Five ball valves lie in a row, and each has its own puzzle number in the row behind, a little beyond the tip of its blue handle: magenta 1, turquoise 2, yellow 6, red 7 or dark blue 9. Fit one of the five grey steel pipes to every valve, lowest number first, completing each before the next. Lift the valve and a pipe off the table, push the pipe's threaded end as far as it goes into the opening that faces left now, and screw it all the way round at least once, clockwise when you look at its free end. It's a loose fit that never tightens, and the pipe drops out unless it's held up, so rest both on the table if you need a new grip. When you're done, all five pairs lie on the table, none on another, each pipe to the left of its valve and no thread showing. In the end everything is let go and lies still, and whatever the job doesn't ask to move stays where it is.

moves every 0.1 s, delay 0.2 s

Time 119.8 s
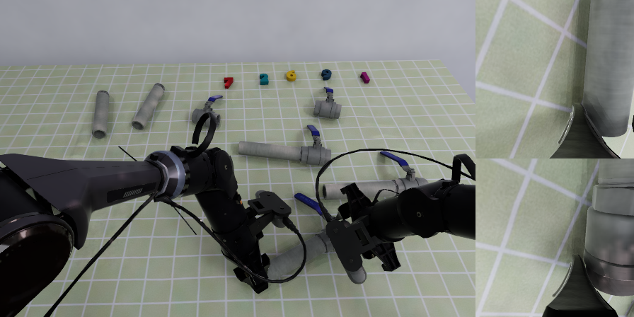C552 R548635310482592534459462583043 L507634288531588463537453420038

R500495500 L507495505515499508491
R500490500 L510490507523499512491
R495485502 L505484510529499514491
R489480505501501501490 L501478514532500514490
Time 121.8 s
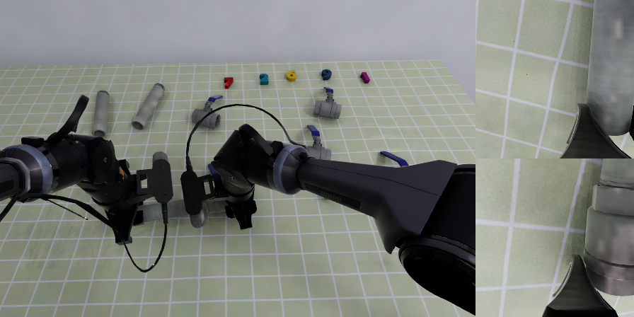C552 R495635329496595532479468593043 L450631320501598520518519404032

R477486516505503505490 L489498520508502498490
R484490513504501505490 L497502515509501498490
R488494510503500505490 L501506511511500498490
R489498509503500506490 L501510509512499498490
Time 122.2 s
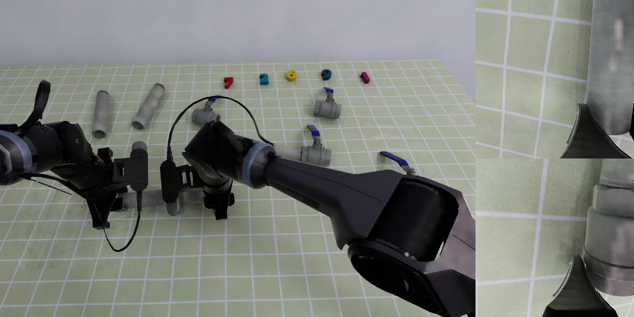C552 R488635334498595532484468593043 L442631326505597523513523403032

R489499509503500506490 L501509507511498498490
R489500510502500506490 L501506507510498499490
R489500509502500506490 L502502506507498500490
R490499509503500505490 L501501504505498500490
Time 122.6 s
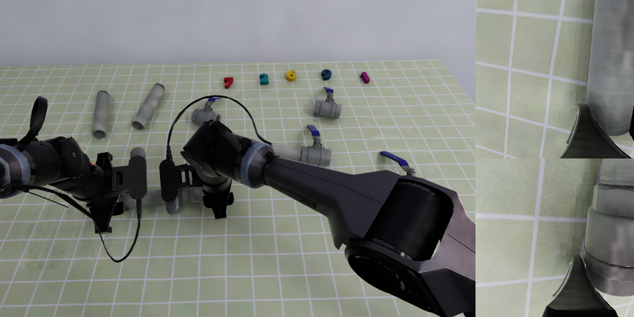C552 R488635334498595532485468593043 L442634327507595532512531406032

R490499508503499505490 L502501503503498499490
R490499507502499505490 L502502503503498499490
R490499507502499505490 L502502502502498499490
R490499507503499505490 L502501502502497499490
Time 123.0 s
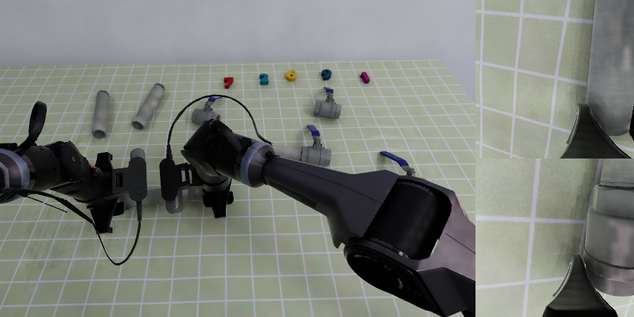C552 R488635334498595533485467593043 L442634328507593535512534407032

R490499507502500505490 L502501502502497499490
R491499506502500505490 L502501501
R492499505502499504490 L502501500
R493499502501499503490 L503501499
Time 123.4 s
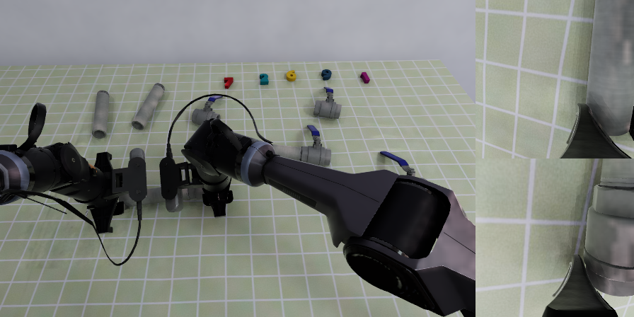C552 R487635335497594533485467593043 L441634329506593537513536408032

R493499501501500503490 L503501499
R493499500 L503501499
R494499500 L503501499
R498499500 L500501500
R502500500 L498501500
R501499499501500502515 L498501500
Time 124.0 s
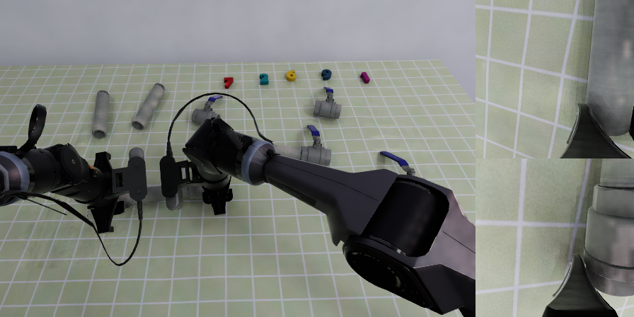C552 R487635336496594534485466593043 L441634329506592538514537408032

R501498499500500502515
R503496497500500501523 L499501499
R507495494499501499515 L499501499
R509496493498501498507 L499501498
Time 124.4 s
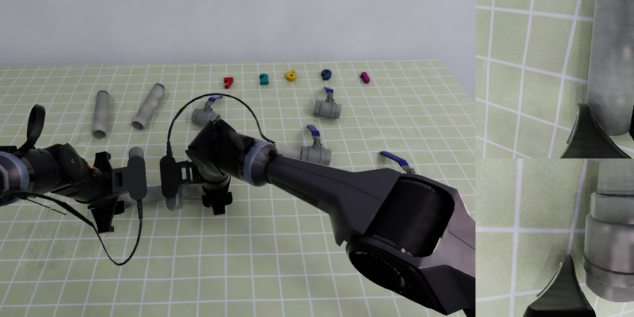C552 R486635337492593536486463592059 L441634329507592538515537408032

R510496492498501497500 L500501497
R510494492498501497500 L500501497499501501515
R510492492498501498500 L500500497499501501515
R510488492498502498500 L499497496499501501518
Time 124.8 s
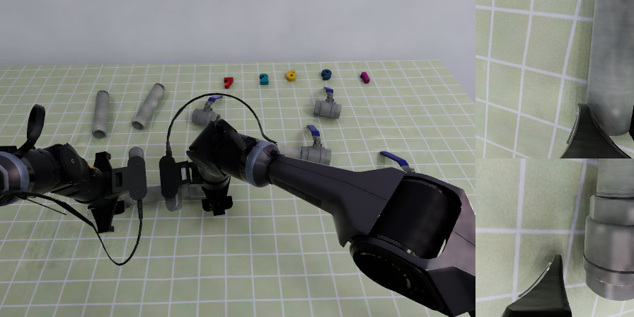C552 R486635336491593536485463592069 L442634329507592538515537408034

R510484492498502498500 L497493496499502501509
R509481492 L496488494
R509477492 L496482494500503502500
R508479494 L496484496501503502500
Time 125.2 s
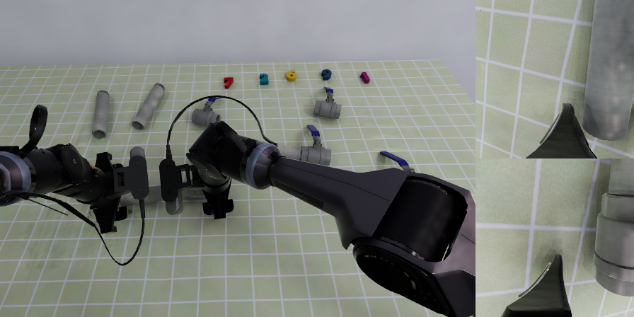C552 R486634334492594534485465592069 L442634329507592538517536408053

R508483496 L495489498501502503500
R508486497 L495492500501502503500
R508487497 L495493500501502503500
R508487497 L495493501501503503500
